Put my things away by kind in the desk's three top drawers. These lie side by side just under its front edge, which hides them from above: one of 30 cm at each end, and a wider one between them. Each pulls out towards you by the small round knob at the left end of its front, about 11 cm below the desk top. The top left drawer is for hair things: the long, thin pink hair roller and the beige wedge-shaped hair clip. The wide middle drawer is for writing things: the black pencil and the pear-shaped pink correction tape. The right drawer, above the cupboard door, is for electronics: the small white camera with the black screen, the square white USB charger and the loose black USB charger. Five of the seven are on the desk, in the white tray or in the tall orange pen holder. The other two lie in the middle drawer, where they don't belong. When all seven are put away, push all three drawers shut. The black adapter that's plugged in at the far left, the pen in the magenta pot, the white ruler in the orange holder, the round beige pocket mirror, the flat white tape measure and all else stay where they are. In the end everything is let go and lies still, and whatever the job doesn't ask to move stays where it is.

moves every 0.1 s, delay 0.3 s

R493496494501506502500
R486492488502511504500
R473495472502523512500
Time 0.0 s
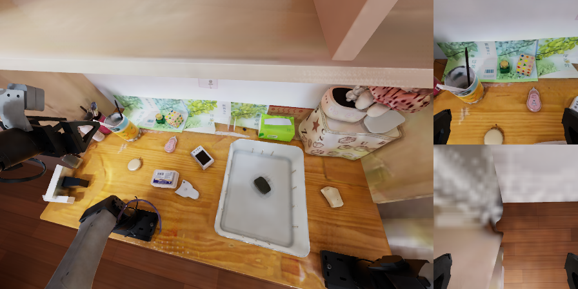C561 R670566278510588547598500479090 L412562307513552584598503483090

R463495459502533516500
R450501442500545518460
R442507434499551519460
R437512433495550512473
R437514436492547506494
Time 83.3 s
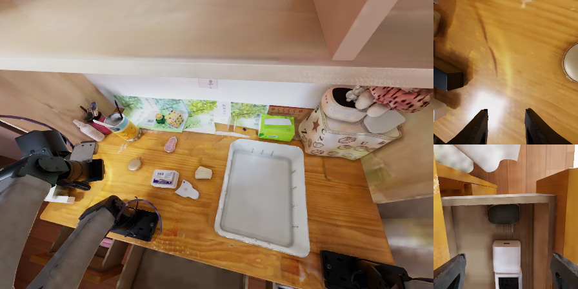C561 R584638186523597499475504403067 L383613295460585535591535521029

R459489497542550514460 L516449561543496513500
R458492496541549519460 L514450552542493507500
R457494496541548522472 L512449547542491503500
R456499495541546525482 L509451542540490500500
R455502495541545528500 L508453538539490498500
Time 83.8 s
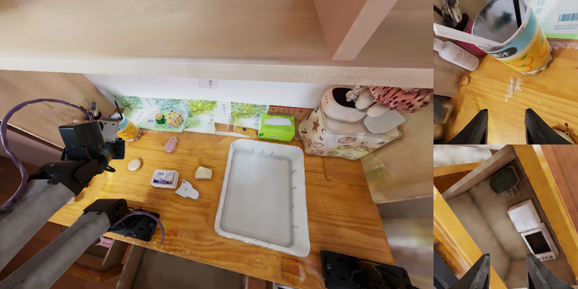C561 R570631180517594528431532435023 L395604321454555570585549518029

R455509492537540529500 L506456535536491496500
R456515491533536529500 L504458533533492495500
R465520492526527524500 L501463530528493495500
R473523494520520519500 L499466528524494495500
R485518498514512511500 L498470522519495496500
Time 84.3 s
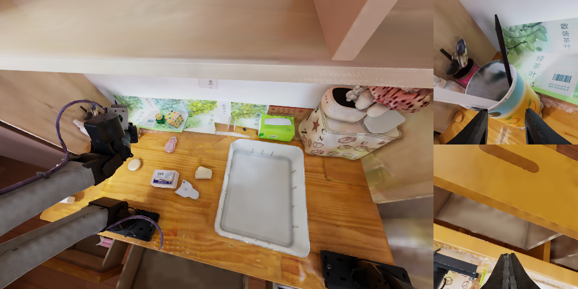C561 R550636170514580558402520495000 L400599335450532580583545534029

R491513501509507505500 L496473517515495496500
R497505505507503501500 L496474510514495497500
R499499507505502499500 L496476506512496497500
R501499509505501498500 L496480503510496498500
R502502510505500498500 L496485500509496498500
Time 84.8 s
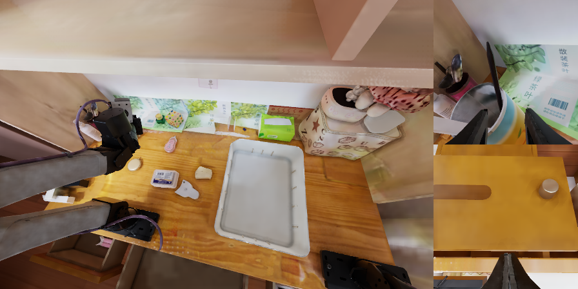C561 R540646165511573567402499517000 L401598343448525582583540540029

R502502509504500498500 L496485500509496498500
R502502509504500498500 L496485500508496498500
R502502509504500498500 L496486499508496498500
R502502509504500498500 L496486499508496498500
R502501508504500498500 L496486499508496498500
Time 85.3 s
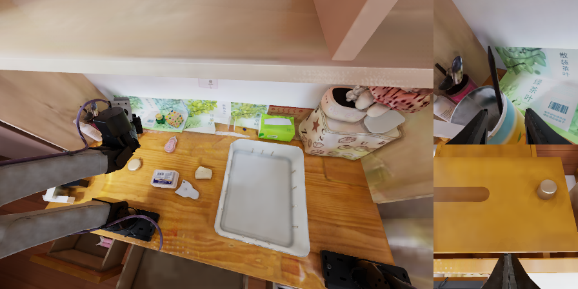C561 R540647165511573568402498518000 L401598344448524582583539541029

R501501507504500498500 L496486499508496498500
R501501506503500498500 L496486499508496498500
R501501506503500498500 L496486499508496498500
R501500506503500498500 L496487499507497498500
R501500506503500498500 L497490499505498499500
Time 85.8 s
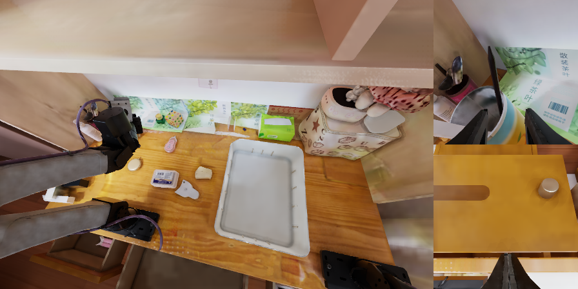C561 R540647166512572568402499518000 L401598344448524582582539541029

R501501506503500498500 L499493499504499499500
R501500506503500498500 L499495499
R501500506503500498500 L499495499
R501500506503500498500 L499496500
R501500506503500498500 L499496500
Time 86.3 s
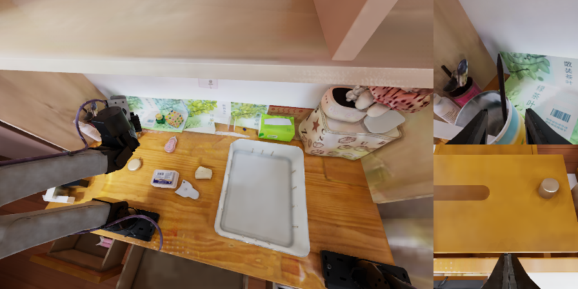C561 R540647166512572568402499518000 L400595344446520582582536545029

R501501506503500498500 L499497500
R501500505503500499500 L500497500
R502500504503500499500 L500497499
R502499504 L499497499
R502498503 L500497499
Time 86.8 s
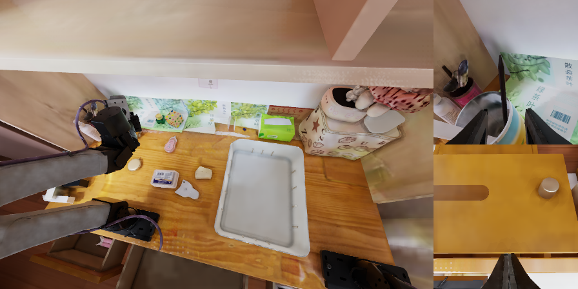C561 R540647166512572569402499519000 L400595344446520582582535545029

R502498503 L500497499
R502498503 L500497500
R502498503 L500497500
R502498503 L500497499
R501499503 L500497499
R501499502 L500497500
L500497500
L500497500
L500497500
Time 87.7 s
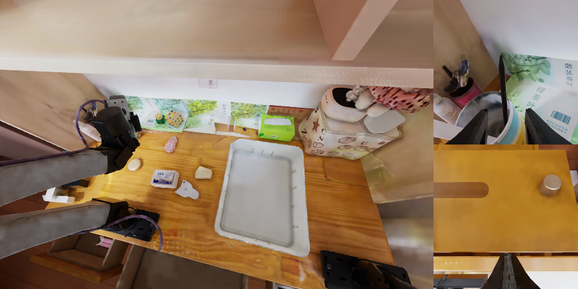C561 R540647167513570570402499519000 L400595344446520582582535546029

L499492508503501499500
L497486516505502498500
L492487524506502497500
L489490531505502497500
L491495528503503498500
L494497523502503499500
L497496519502504499500
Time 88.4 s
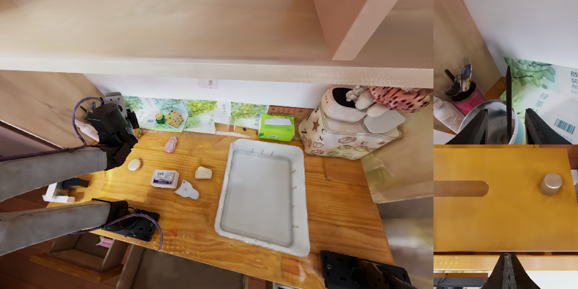C561 R540647167513570570402499519000 L397593347445518581581533548029

L497497519502503500500
L497498517
L497499516500502501500
L499497512
L501495510
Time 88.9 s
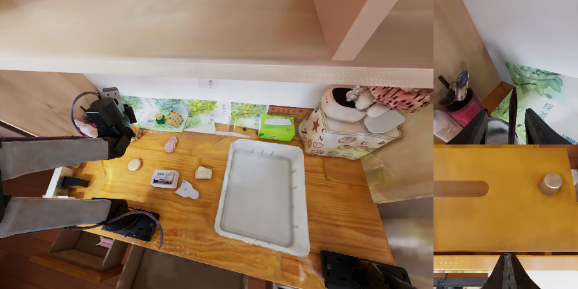C561 R540647167513570570402499519000 L392594352444518581581531549029

L503496508501503501471
L503497507500503501471
L503497507500503501489
L502498507500502501495
L502498507500502501495
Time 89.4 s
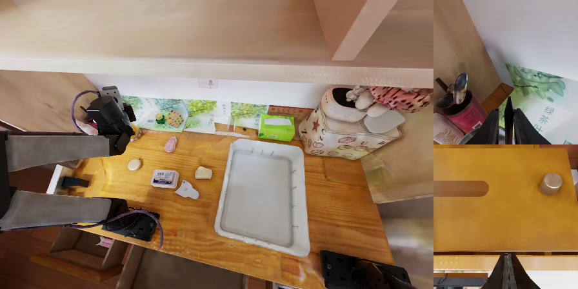C561 R540647167513570570402499519000 L391594354444518581581530550009

L502498507500502501495
L503501505499503501495
L502505502498503501495
L502505502498503501495
L502505502498502501495
L503505502498502501495
L503505502498502501495
L503505503498503501495
L503505503498503501495
L503505502498503501495
L503505502498503501495
L503505502497502501495
L503505502497502501495
L503505502497502501495
L503505503497503501495
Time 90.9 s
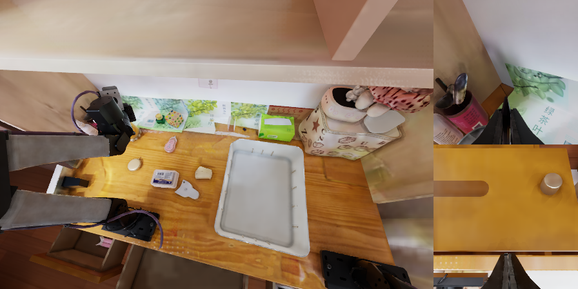C561 R540647167513570570402499519000 L391595354444518581581530550006

L503505503497503501495
L504496499498502503495
L504488495499502504495
L505476492500501506495
L506465490502501507495
L508458491504500508495
L511455494505500508495
L512454495506500508495
L513452496506500508495
L513452494506500508495
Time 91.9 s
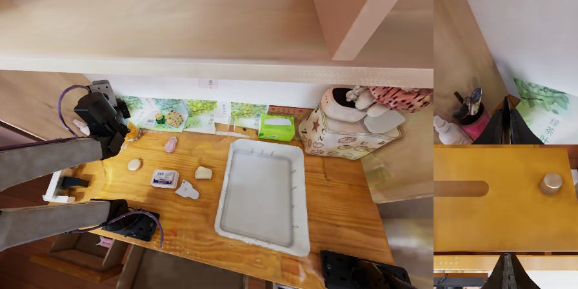C561 R540647167513570570402499519000 L392583351443510581580531552006

L514453493506500508495
L515452492507500507495
L516450491508500507495
L523459487509503506495
L529468482509507506495
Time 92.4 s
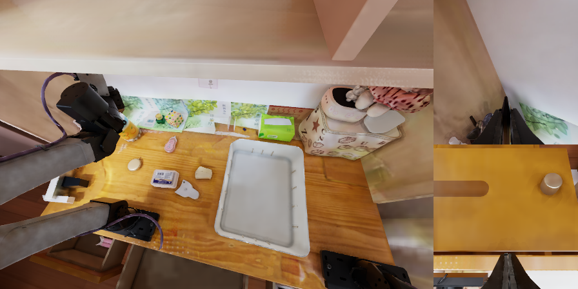C561 R540647167513570570402499519000 L397566348443497582577531555006

L548490474505516504495
L563510467499524503495
L575525461494532502495
L578531459491536502495
L578536456489539502495
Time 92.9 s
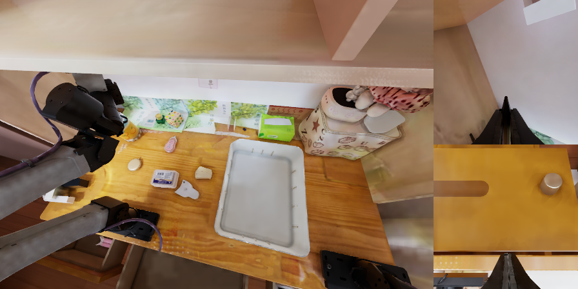C561 R540647167513570570402499519000 L410555341452486587582528550006

L579539455488541503495
L578541451487544504495
L578541448487546505495
L576541443486547506495
L574541439485547506495
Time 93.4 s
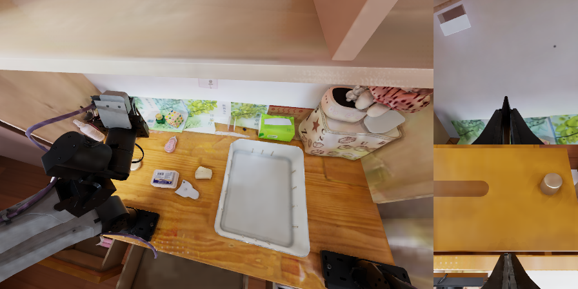C561 R540647167513570570402499519000 L441563323501490600596527502006

L571540434483546508495
L568537429482545509495
L561537424480543512495
L555536422478541514495
L543539419476537520495
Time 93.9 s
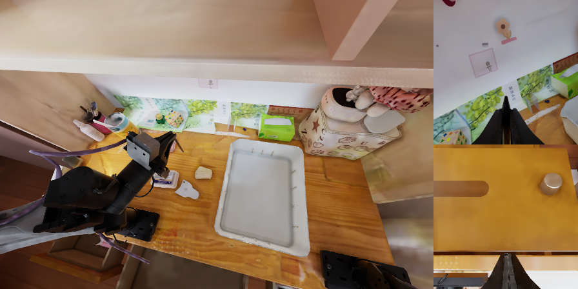C561 R540647167513570570402499519000 L470574300558504581578524443006

L533543417476533526495
L517545417484532537495
L504546420492532544495
L490545425500532548495
L481545429504532549495
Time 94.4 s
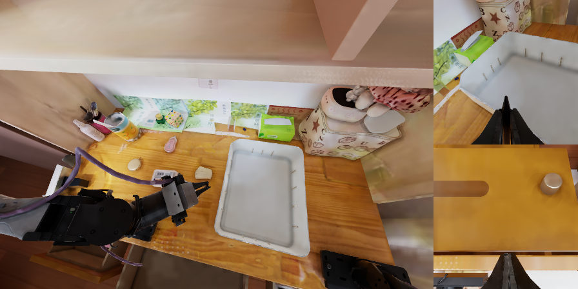C561 R540647167513570570402499519000 L491589270584538539534518408006

L471549430501527549495
L464553430497521550495
L457554430493509550495
L454553430490499549495
L455553431491491545495
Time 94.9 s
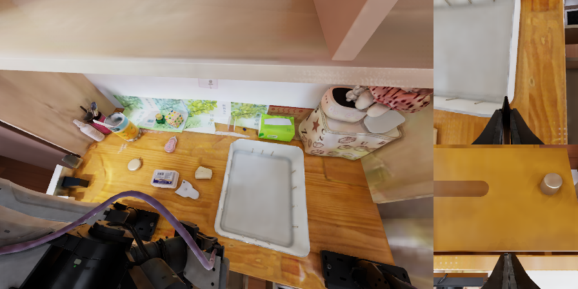C561 R540647167513570570402499519000 L493606239558581509484522404006

L458553433494486542495
L468559438496487533495
L478564443496489524495
L484569466497494514495
L491571483498498507495
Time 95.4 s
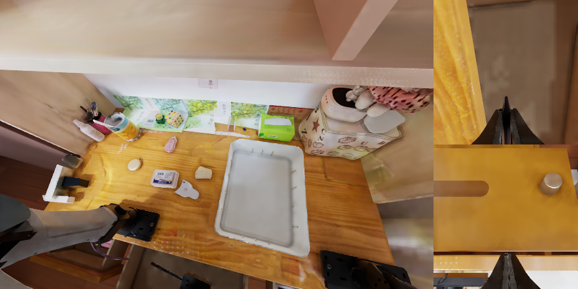C561 R540647167513570570402499519000 L482630210509600500476502403006

L493569494499499504495
L491570499500500504495
L489562502501500505495
L488553504502500506495
L489538503502501505495
